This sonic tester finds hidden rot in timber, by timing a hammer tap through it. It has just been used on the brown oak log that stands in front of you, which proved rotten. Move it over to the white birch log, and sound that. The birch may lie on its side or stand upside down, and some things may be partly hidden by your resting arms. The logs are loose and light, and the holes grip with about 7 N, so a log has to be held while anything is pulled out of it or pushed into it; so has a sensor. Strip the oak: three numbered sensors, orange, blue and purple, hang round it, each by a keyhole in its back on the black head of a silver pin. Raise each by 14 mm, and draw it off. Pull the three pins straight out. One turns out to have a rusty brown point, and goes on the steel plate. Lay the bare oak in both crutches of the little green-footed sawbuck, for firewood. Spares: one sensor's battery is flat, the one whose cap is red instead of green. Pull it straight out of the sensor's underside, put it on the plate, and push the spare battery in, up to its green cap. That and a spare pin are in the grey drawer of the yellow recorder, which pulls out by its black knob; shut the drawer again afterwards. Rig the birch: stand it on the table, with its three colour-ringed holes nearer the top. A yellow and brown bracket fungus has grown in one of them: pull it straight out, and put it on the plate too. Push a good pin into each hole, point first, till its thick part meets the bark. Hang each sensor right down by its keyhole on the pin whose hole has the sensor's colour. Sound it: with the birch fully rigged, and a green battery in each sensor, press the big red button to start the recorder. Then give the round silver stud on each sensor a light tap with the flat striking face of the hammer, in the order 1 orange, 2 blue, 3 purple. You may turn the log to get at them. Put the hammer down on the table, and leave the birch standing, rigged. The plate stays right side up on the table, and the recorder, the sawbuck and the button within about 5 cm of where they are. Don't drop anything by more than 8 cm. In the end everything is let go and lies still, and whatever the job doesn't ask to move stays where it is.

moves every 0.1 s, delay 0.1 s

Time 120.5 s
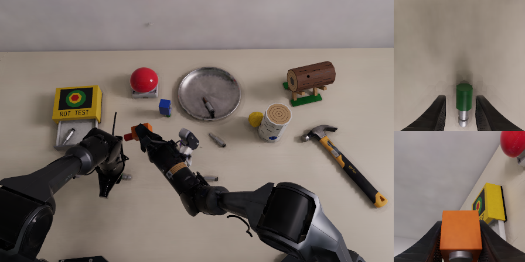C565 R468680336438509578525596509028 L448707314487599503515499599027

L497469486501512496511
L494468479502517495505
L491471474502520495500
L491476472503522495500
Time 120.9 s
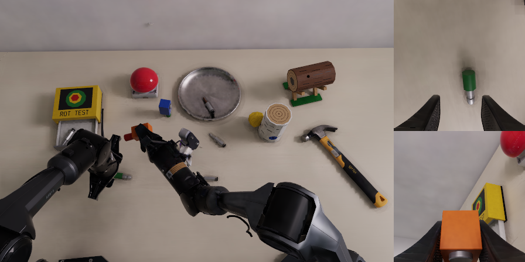C565 R468680336438509578525596509028 L447699310492599508529495596037

L492478471504523495500
L493481471505523496500
L493483471506522496500
L494486472507522497500
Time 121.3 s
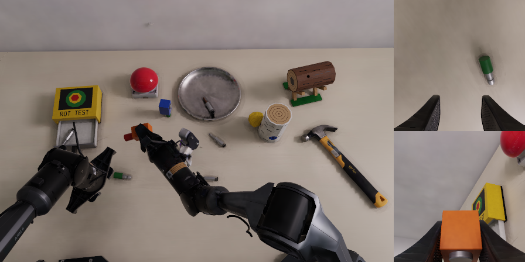C565 R468680336438509578525596509028 L444692301499599515552488584037

L496488473507522498500
L499491480506523499500
L501493488504523499500
L503494498502524499500
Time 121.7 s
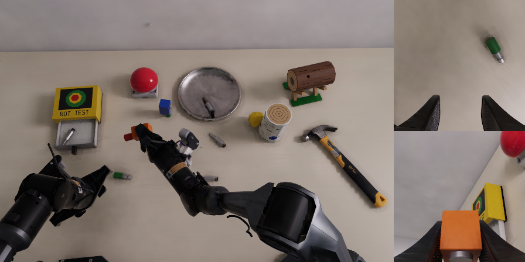C565 R468680336438509578525596509028 L442689293505598521572482567037

L505495504500524500500
L507494508500524500500
L507494512500524500500
L507494513501524499500
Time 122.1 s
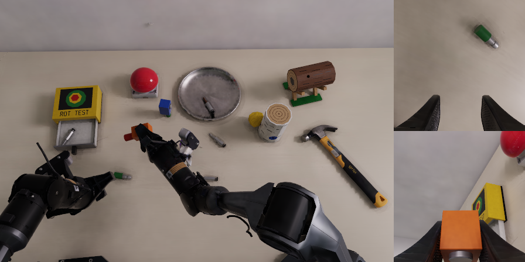C565 R468680336438509578525596509028 L443688295511597520589482542037

L507495513501524499500
L507494514501524498500
L507494514501524498500
L506494514502524498500
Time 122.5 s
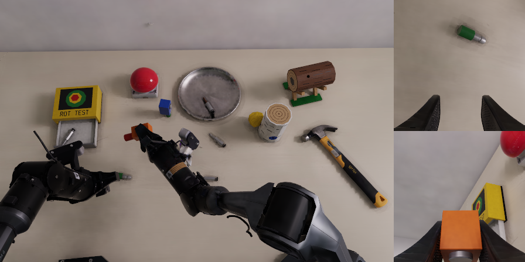C565 R468680336438509578525596509028 L445688299516597516597481516037

L506495514503524498500
L506495515503524498500
L506495516504524497500
L506495516504524497500
